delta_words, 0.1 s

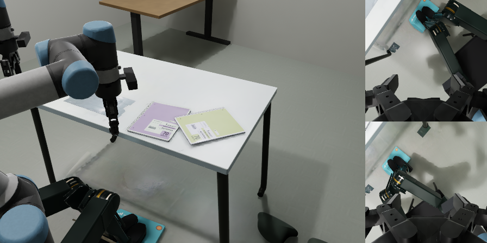R -209 577 809, 0 100 0, 28 0 -96, 85. L -620 574 1098, 1 100 -2, 20 -2 -98, 85. Camera 877, 0 58 82, 100 0 0

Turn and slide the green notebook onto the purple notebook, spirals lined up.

R right 56 down 14 away 57 ccw 21 L right 0
